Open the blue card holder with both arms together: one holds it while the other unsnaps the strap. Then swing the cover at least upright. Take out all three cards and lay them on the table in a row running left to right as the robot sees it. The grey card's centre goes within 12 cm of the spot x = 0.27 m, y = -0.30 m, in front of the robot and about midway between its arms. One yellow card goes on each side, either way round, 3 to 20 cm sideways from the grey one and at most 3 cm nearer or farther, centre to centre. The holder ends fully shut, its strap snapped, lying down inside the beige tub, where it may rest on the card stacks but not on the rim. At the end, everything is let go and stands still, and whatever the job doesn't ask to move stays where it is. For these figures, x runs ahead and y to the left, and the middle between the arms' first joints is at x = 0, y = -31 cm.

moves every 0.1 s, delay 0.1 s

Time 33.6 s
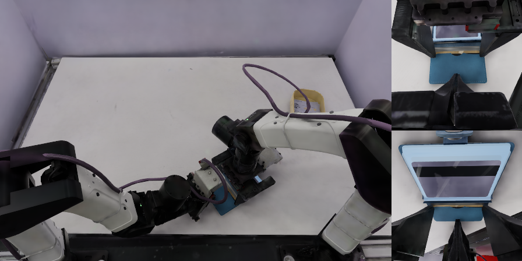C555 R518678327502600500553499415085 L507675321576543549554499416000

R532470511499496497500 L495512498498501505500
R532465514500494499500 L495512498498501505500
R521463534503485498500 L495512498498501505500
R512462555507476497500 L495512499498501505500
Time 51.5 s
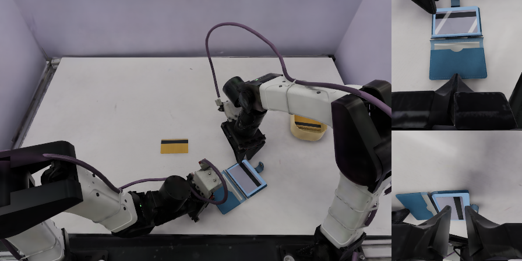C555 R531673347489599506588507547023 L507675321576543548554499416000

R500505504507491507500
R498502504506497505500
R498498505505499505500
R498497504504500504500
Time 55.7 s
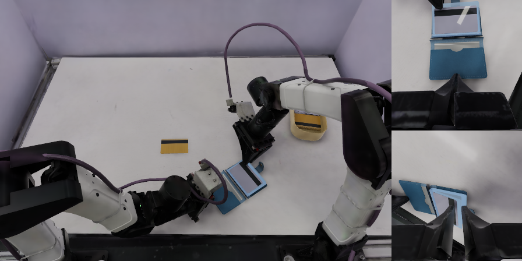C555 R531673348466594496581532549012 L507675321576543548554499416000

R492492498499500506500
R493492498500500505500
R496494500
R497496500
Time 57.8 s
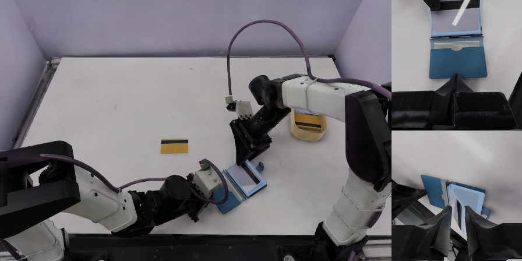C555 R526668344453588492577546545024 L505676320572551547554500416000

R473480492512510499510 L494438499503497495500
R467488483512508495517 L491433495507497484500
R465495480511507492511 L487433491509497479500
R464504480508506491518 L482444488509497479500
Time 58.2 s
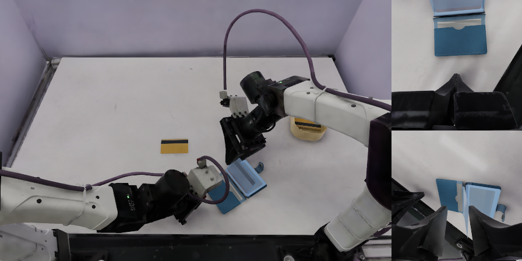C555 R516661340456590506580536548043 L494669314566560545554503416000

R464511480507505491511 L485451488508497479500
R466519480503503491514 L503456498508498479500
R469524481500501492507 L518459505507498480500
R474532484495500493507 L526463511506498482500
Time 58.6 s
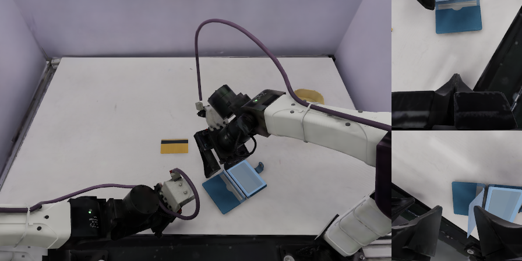C555 R505662331464593511582525552060 L485668308568558545553503415000

R478535488491499495500 L527466512506498483500
R485530493490502496500 L528461512506498481500
R490523497491506496500 L529457513507498479500
R494506498489524494500 L530455513507498478500
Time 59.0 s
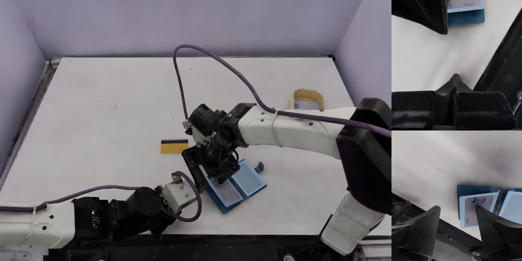C555 R503673327474597503584521550062 L484670308566561544553504415000

R497492497487540491500 L530454513507498478500
R508481498486556489505 L530454513507498478500
R518476499485565488505 L531453513507498478500
R533485501486572488512 L543449517508499476500
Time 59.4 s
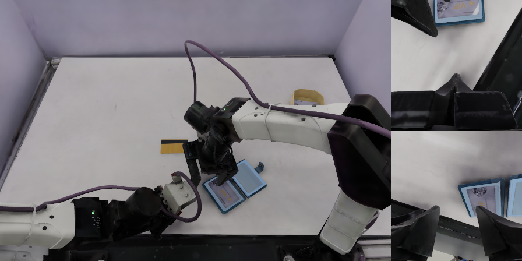C555 R502669327482598503598517511066 L484670308566560545553504415000

R543488504489576489509 L554446521508501474500
R547497507493576489515 L568451530508501476500
R550509502493574489509 L574459537507501480500
R537520497493564489515 L571467536507501482500
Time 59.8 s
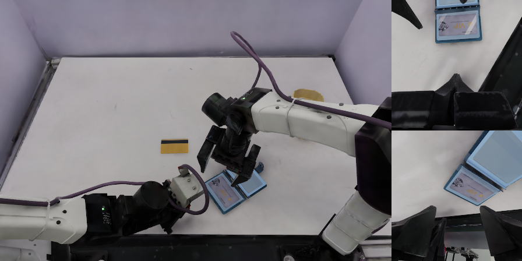C555 R513665331493600506583509445083 L494668313569556547555502417000

R522524496495555491509 L565471532507502482500
R509522495496533494507 L550475524507502484500
R504521494497516497500 L539478520506501486500
R503518493496505498500 L531474515506501486500
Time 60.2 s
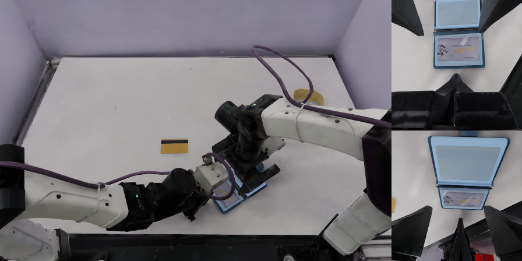C555 R518669331501600504555503416091 L504672319568556547556501417000

R505517491496502498500 L528469513506501486500
R505515491495501497500 L526466511506502485500
R506515491495501497500 L526466511507502485500
R505513492495501497500 L525467511506502485500
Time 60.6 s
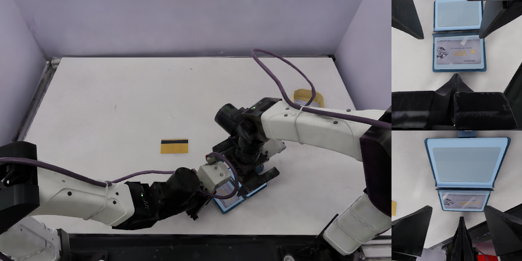C555 R518671331501600505554503416091 L504672320568556547556501417000

R505513492495501497500 L525467510506502486500
R505512492495501497500 L523469510506501486500
R505512492495501498500 L519474507505501488500
R504511492496501498500 L513482505504501491500
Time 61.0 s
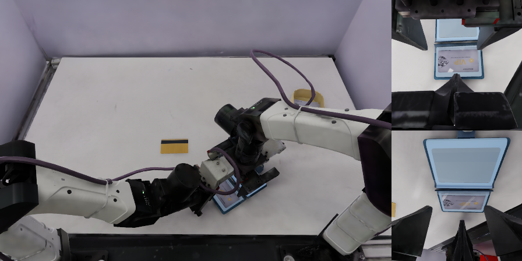C555 R518672330502600503554501416091 L508667322572550548555500417000

R503507494497501499500 L508488503503501494500
R500502497 L506492502502500496500
L503495501
hold
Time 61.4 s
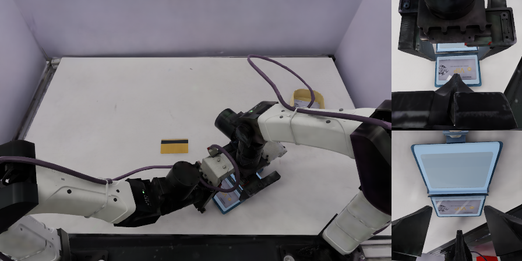C555 R519674329504600501553498415091 L511664323575545549555499416000

hold
hold
hold
hold
hold
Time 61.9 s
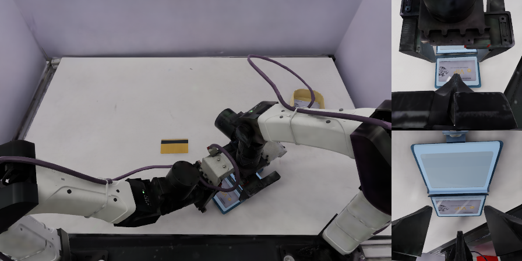C555 R519674329504600501553498415091 L511664323575544549555499416000

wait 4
R500500500 L497506500499499502500
R499500499 L494511499498498504500
R498500499501499500500 L495512498498498504500
R497500499 L496513498498499504500
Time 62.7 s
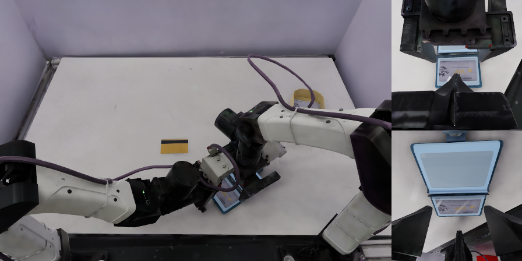C555 R519674328504600501553498415091 L510665323574545550556500417000

R497503500 L499513499499499502500
R498505501501499501500 L502512499
R499507502 L502515499
R501509500 L503515499
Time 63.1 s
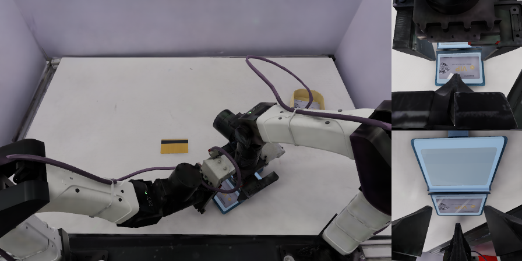C555 R518674328503600502554500416091 L510669323572549550556501417000

R501508501 L503512499
R501508500 L501510498
R501507501 L500511497
R501507500 L498514496
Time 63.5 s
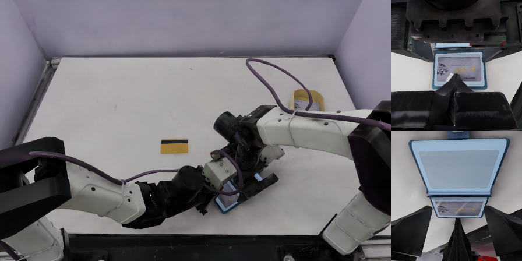C555 R518676328502600502554501416091 L511671324573547550556501417000

R502507500 L496518496
R502507499499500498500 L493520495
R502506499 L493516495
R502506499 L492514494498500501500
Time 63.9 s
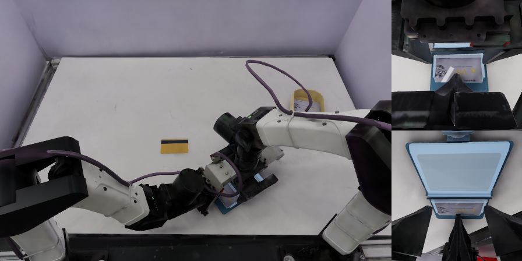C555 R518677328503600502554500416091 L512674325573545551557500418000

R501504499 L487516492498500503500
R501504500 L483518489497501505500
R501504499 L483518489497501505500
R501505499 L484518490497501505500
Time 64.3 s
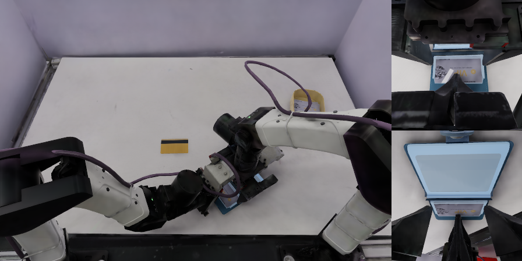C555 R518677328503600502554500416091 L512674325574544551557500418000

R502505498 L485518490497501506500
R502504498 L485518490496501506500
R502503498499500499494 L486518490496501506500
R502503498499500500494 L486518490496501506500
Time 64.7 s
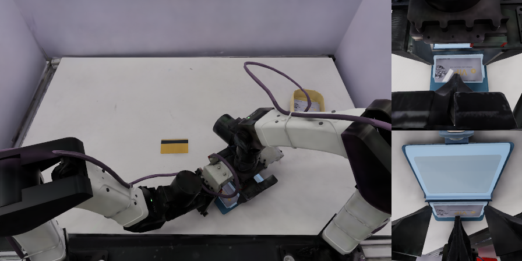C555 R518678328503600501554499416091 L512674324574543551557500418000

R502503498499500499489 L486518490496501506500
R502503499500500500490 L487517491497501506500
R502503499500499499491 L488517492497501507500
R502503499500499499492 L491515494497500506500
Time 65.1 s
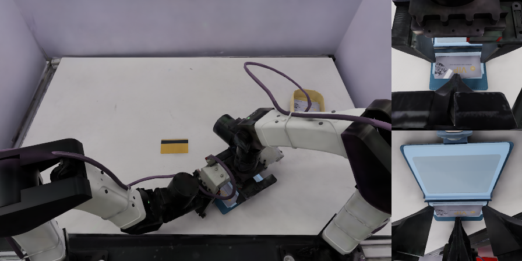C555 R518678328503600501554499416085 L511674323575542551556499417000

R502503499500499499494 L492515495497500506500
R502503499500499499494 L492515495497500506500
R502502499500500499504 L492514496497501506500
R502502499 L492514496497501506500
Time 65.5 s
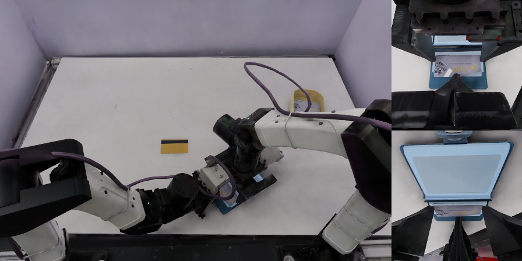C555 R518678328503600501554499416084 L510674323575542551557499418000

R502502499 L492514496498501506500
R502502499 L492514497498501506500
R502502499 L492513497498501506500
R502502499 L492514496498501506500
R502502499 L492514497498501506500
R502502499 L492514497498501506500
R502502499 L492514497498501506500
R502502499 L492513497498501506500
R502502499 L492514496498501506500
R502502499 L492513497498501506500
R502502499 L492513497498501506500
R504499498499499499500 L492513496498500506500
R506496497498498498500 L491513496498500506500
R506494498498498498500 L490513496498500506500
R507491500 L490514495498501506500
R508490501 L490514495498501506500
